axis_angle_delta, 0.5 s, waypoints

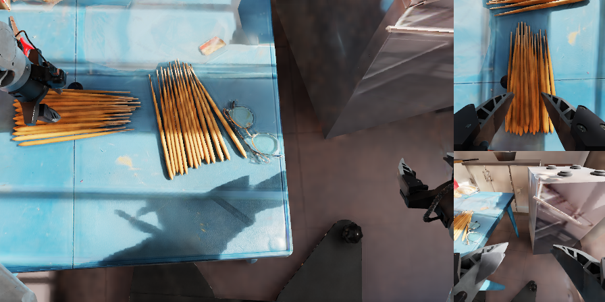R 356 -303 158, 78 22 -59, 25 -97 -3, 79. L 450 406 52, 1 -21 -98, -100 -10 1, 50. Camera 97 30 1099, 26 2 -97, 8 -100 0

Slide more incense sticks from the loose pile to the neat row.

left position: -0.4 -1.2 5.0; rotation: -0.20 -0.97 -0.14 0.4; gripper: 4.9
